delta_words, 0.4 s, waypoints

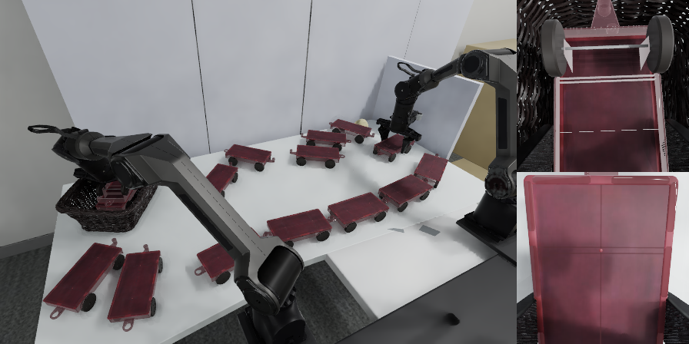R 506 533 914, 10 99 9, 58 1 -81, 74. L -403 495 641, -1 86 51, 100 1 2, 74. Camera 569, 0 58 81, 100 0 0

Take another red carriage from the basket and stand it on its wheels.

R left 5 up 42 near 1 tipnear 1 tipleft 2 open 20 L right 4 up 56 tipaway 1 ccw 1 tipleft 1 close 12
